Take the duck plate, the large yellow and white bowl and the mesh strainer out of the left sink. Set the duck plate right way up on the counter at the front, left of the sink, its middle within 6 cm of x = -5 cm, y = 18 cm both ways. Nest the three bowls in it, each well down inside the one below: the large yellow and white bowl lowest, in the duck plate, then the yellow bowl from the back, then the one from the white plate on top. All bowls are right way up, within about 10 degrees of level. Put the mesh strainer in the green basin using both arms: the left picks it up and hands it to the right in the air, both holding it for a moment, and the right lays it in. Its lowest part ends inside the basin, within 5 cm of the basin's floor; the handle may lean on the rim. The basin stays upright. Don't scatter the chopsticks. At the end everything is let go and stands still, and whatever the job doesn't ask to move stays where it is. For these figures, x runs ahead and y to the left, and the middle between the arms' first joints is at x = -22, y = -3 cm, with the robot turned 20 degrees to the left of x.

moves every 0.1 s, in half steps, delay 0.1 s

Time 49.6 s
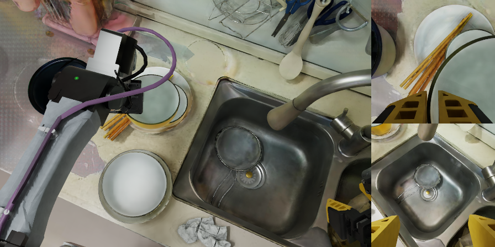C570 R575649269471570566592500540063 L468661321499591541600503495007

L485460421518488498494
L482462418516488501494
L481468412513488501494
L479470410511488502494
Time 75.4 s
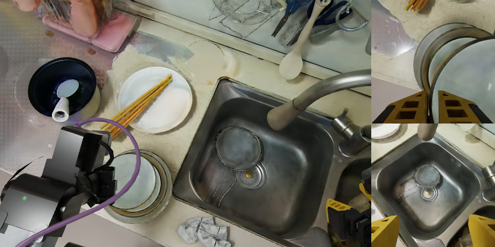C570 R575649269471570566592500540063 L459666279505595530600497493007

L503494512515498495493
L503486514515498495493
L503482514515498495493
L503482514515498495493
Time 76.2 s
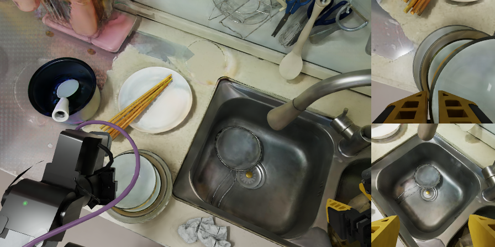C570 R575649269471570566592500540063 L459667279506594534600496493007

L501496506
hold
hold
L500520500500502500493
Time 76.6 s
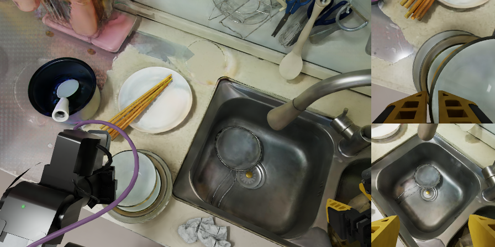C570 R575649269471570566592500540063 L460666280507593536600495494007

L500536500
L500540500500504500493
L502534502
L504524507503504497493
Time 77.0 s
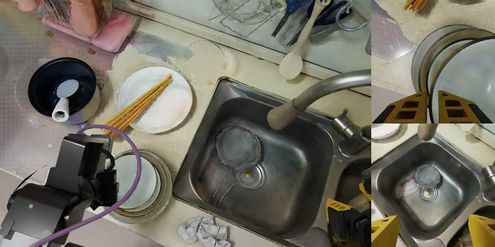C570 R575649269471570566592500540063 L459671279506594535600495494007

L504520507505504497493
L503518505
L503516505
L503514505
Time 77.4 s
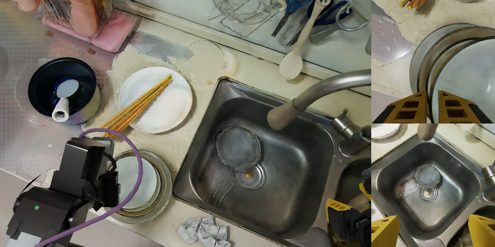C570 R575649269471570566592500540063 L459675279507593536600495494007

L503516503
L503516503
L502510502
L503504503
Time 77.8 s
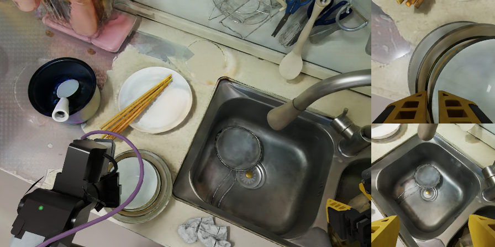C570 R575649269471570566592500540063 L459678280507593537600495494007

L503502503
L503502503
L503502503
L503502503
L502502502
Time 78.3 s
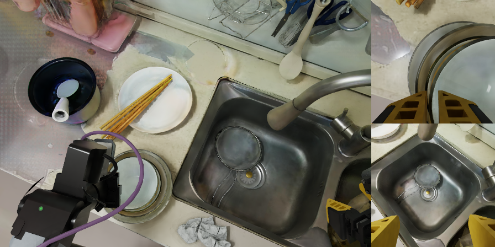C570 R575649269471570566592500540063 L459678280507593537600495494007

hold
hold
hold
hold
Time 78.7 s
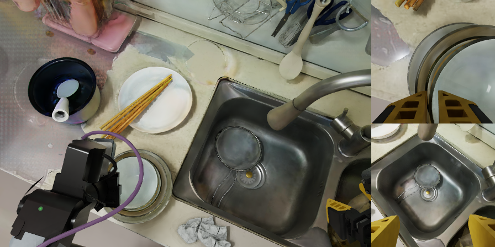C570 R575649269471570566592500540063 L459678280508592538600495492007

hold
L502500498498500500517
L502498498498500500517
L499490496498500500516
L498486490
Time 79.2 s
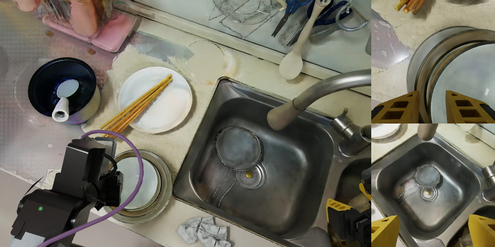C570 R575649269471570566592500540063 L460678281508592539600494492023

L497466484
L494444481
L493448479495500503500
L492470473491500504500
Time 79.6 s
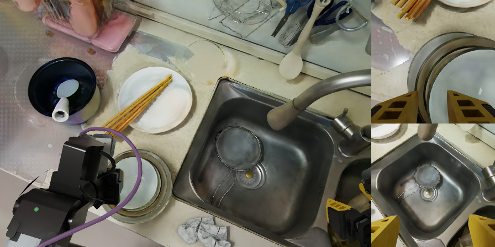C570 R575649269471570566592500540063 L460673282509590542599493492025

L491494467487500505500
L491500469485500505500
L492498473489500504500
L493496475489500504500
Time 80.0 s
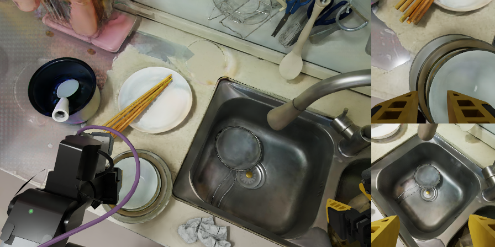C570 R575649269471570566592500540063 L460671282509591541599494492025

L493496479491500504500
L494496483493500504500
L495502487495500503500
L496504491
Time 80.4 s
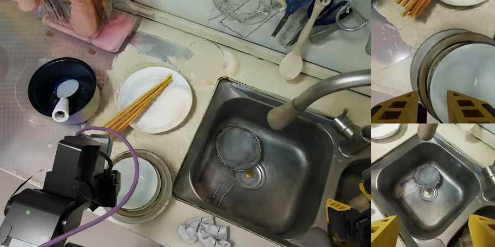C570 R575649269471570566592500540063 L460670280509592538600494492025

L497502497
hold
hold
hold
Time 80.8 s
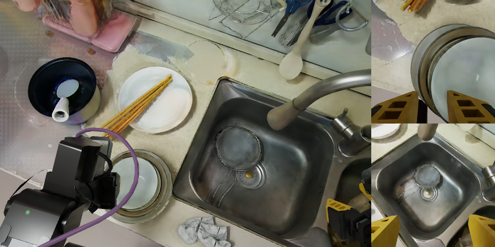C570 R575649269471570566592500540063 L459671278508593536600494492025

L508480500
L518462496500502500500
L541458499498504500506
L558472502497504503506
L568498504493504506507
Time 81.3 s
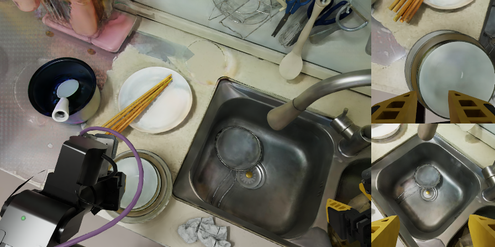C570 R575649269471570566592500540063 L465663278512591539599493485029

L567514508491500506500
L567516516493496506505
L571510526499496504500
L579508532502496502505
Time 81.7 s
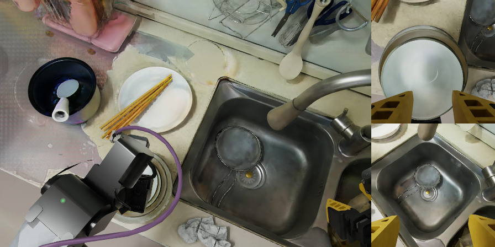C570 R575649269471570566592500540063 L477665277511594531597496478036

L583506535506498499500
L586504537507498496505
L588506538507500496500
L590510538505502497505
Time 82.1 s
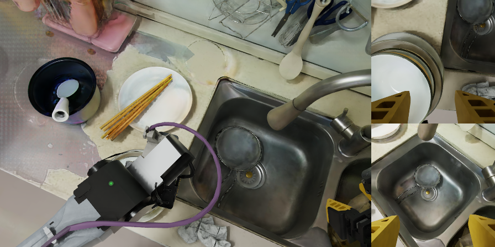C570 R575649269471570566592500540063 L490667279511595528596497473042

L590512536505502497500
L589516534505504497505
L591520532504506499500
L589530532504506499500
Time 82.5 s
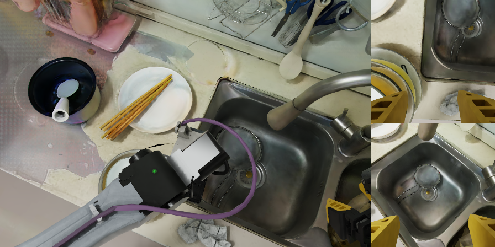C570 R575649269471570566592500540063 L503669281512596527595497468048

L586538531504508499500
L580550528502508500505
L577556526502510500505
L573564523502512500500
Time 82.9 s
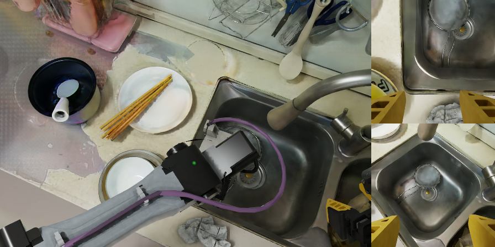C570 R575649269471570566592500540063 L515675284512596525593498463052

L568572520502514500500
L559578518500518500500
L555584517500518500500
L546590513498518498500
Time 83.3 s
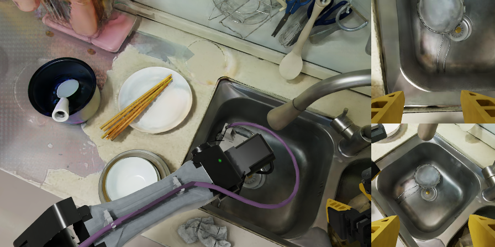C570 R575649269471570566592500540063 L523685285511597524591500458053

L541596508496518499500
L529604502494520501500
L522614495493520504500
L516616490493520506500
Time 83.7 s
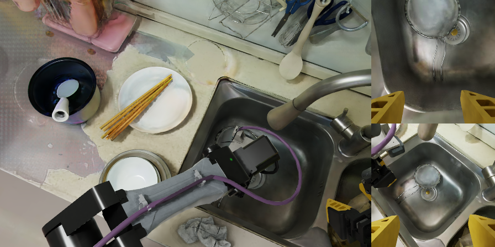C570 R575649269471570566592500540063 L528696287512597522587500451053

L516616490493520506500
L514614489493520506500
L512614489493520506500
L508610488493520504500
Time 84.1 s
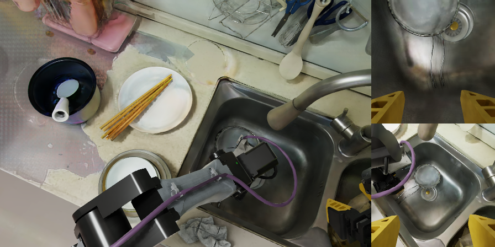C570 R575649269471570566592500540063 L531710287511598519583502444053

L505600487493518504500
L503588487493516504500
L501564487495512503500
L499558488495510503500
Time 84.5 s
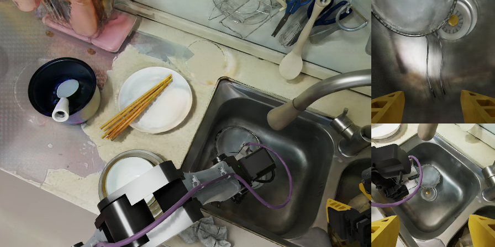C570 R575649269471570566592500540063 L532721286510598516579502439053

L500554490496508501500
L500556492494508501500
L498554490495508503500
L498552490495508503500
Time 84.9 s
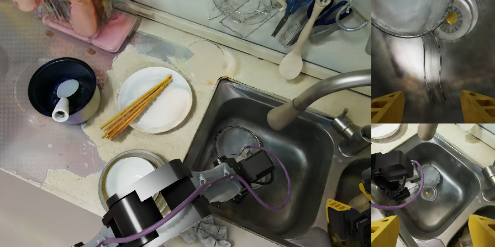C570 R575649269471570566592500540063 L533725286510598515577502437053

L498542492496506501500
L501540494496506501500
L501540494496506501500
L500544492494506501500
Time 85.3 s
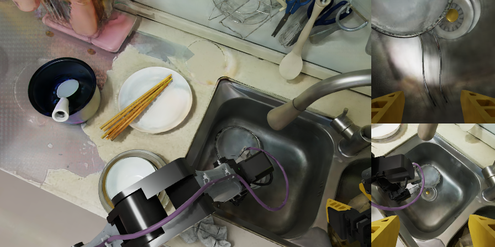C570 R575649269471570566592500540063 L533728286510598515576502435053

L498540492494506501500
L501532494496504501500
L501528496
L501526496
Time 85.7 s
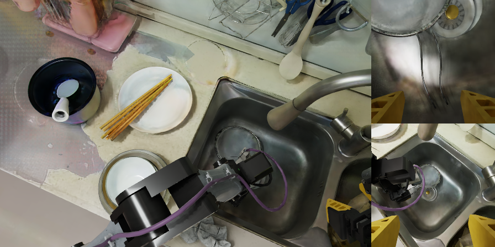C570 R575649269471570566592500540063 L533730286510599514575502434053

L499528494
L496528493
L496524493
L497514495
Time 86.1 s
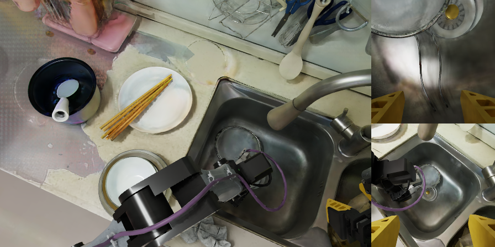C570 R575649269471570566592500540063 L533732285509599513575502434053

L499506496
hold
L497502497
L495502497
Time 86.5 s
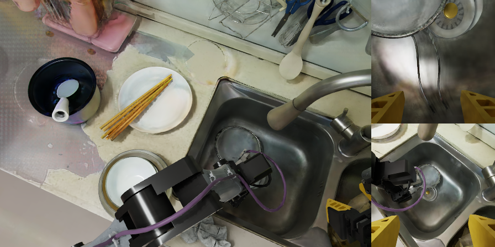C570 R575649269471570566592500540063 L533733285510599513575501434053

L495502497
L495502497
L495502497
L493502497
L494502499
L494502499
L497528505493500508500
L498548511490500510500
L503558516486500511500
L503538516490498508500
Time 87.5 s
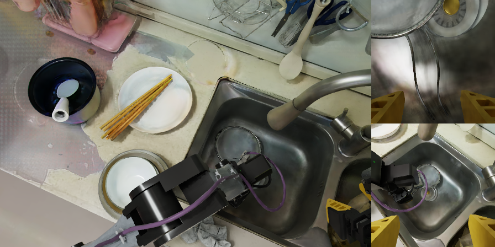C570 R575649269471570566592500540063 L534739285508599510574501433053

L499524515491498506500
L496518509493498506500
L495520505493498508500
L491518504493498508500
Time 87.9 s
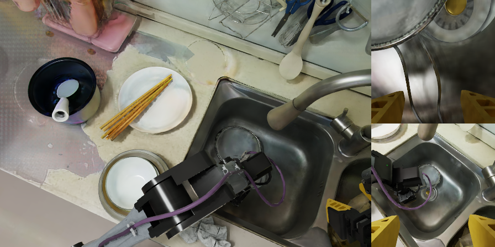C570 R575649269471570566592500540063 L535745286505600507574501433053

L493514504493498508500
L493508506495498505500
L493508506495498503500
L491510504497498503500
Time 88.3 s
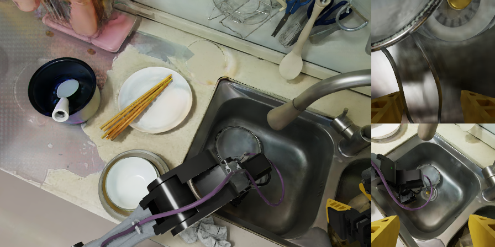C570 R575649269471570566592500540063 L534748286503600505574501432053

L491510506
L493508508
L496504509
L498500509
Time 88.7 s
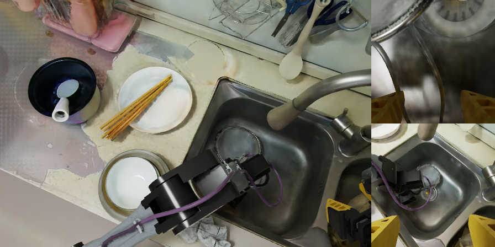C570 R575649269471570566592500540063 L533749285502600504574501432053

L498498511
L498498511
L500498510
L501498506
L503498503
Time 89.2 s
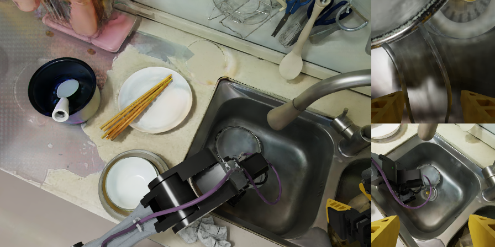C570 R575649269471570566592500540063 L533750286502600504574501433053

hold
hold
hold
hold
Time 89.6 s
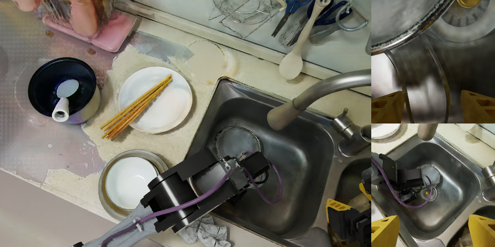C570 R575649269471570566592500540063 L533749286503600504574501433053

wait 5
L498500498498500502460
L498500498498500502460
L500500498500500500465
L498500498500500500469
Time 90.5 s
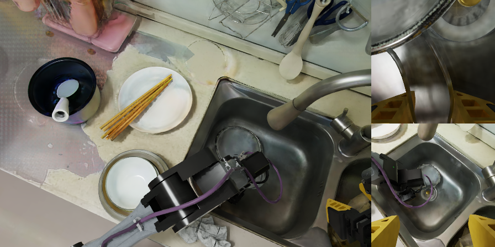C570 R575649269471570566592500540063 L533749286502600504574501433031

L498500498500500500469
L498500498500500500469
L504498509
L506498517
L509498523
L509498525
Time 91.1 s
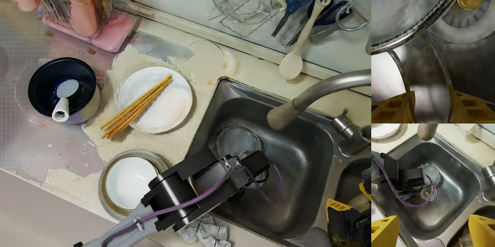C570 R575649269471570566592500540063 L534749288502600503574501433031

L508498517
L507496515
L509494514
L510494518
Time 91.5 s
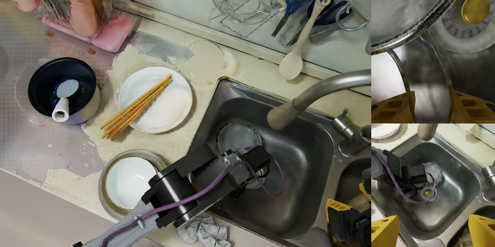C570 R575649269471570566592500540063 L535749290502600503575501433031

L510494520
L507494515
L506494509
L505496505
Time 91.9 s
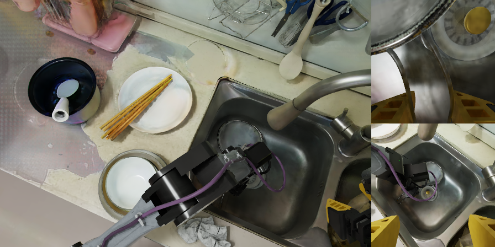C570 R575649269471570566592500540063 L535749292502600503575501433031

L507496505
L507496505
L507496505
L507496505
L505498505
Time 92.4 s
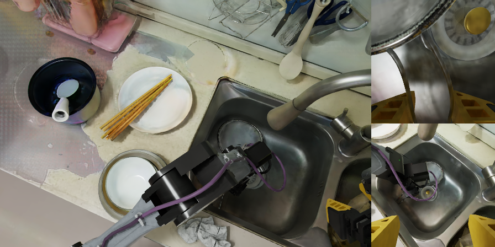C570 R575649269471570566592500540063 L535748292502600503574501433031

L503498503
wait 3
L500490502
L501478504
L505458505504498499490
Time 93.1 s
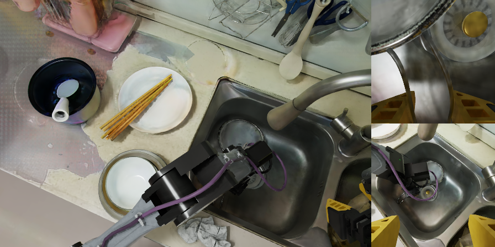C570 R575649269471570566592500540063 L536748292502600503574501433031

L510438506507498496490
L522412509523492491490
L537386512535486484490
L541370518547476482490
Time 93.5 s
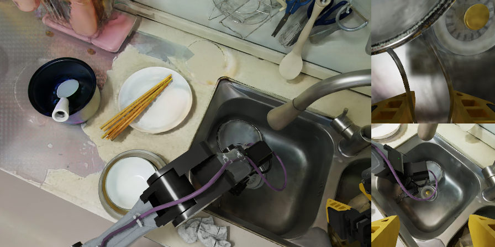C570 R575649269471570566592500540063 L534745292500600505575503434031

L548366516548470477490
L539372518550462475490
L523384524550456475490
L507394525549452473490
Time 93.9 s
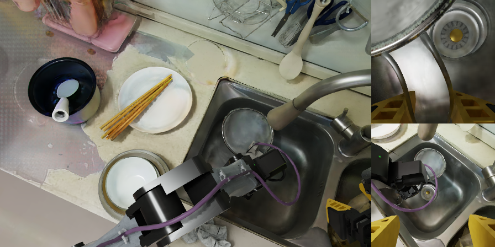C570 R575649269471570566592500540063 L539730291504597523581510443031

L501394524549450471490
L497390517546448466490
L497384513541446461490
L496382509532444458490
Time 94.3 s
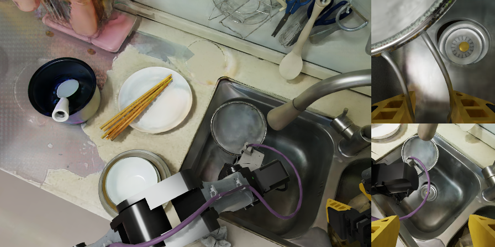C570 R575649269471570566592500540063 L536720291503592539591513462031

L495384505523442456490
L492390502510442459490
L483398496496446464490
L480406492483450471490
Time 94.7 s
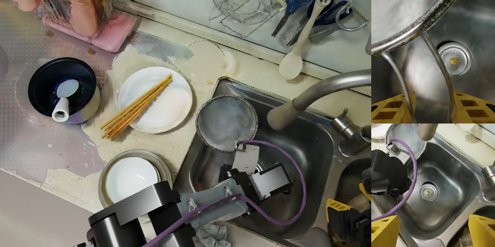C570 R575649269471570566592500540063 L536707291508588546599498486031

L485406489473454471490
L493398495467456472490
L493394495464456475490
R478500505500488500500 L492394490460460478490
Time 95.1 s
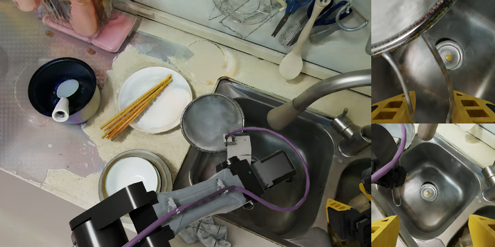C570 R575649269471570566592500540063 L534697290508593535599488508031

R455500508500476500500 L486396483459462482490
R431500511500462498500 L481398479456462485490
R421500511498458500500 L477398478454464487490
R422500511500462498500 L475406479455464491490
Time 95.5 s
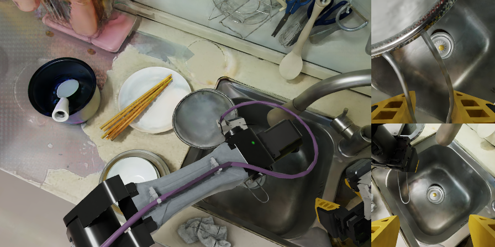C570 R567649270460570560584501555063 L535683291512598518594483528031

R435502512498468498500 L473424477458468495490
R451504511499476496500 L474446475461474500490
R466506511497484497500 L474466475466478503490
R476506511499490496500 L477476476470480504490
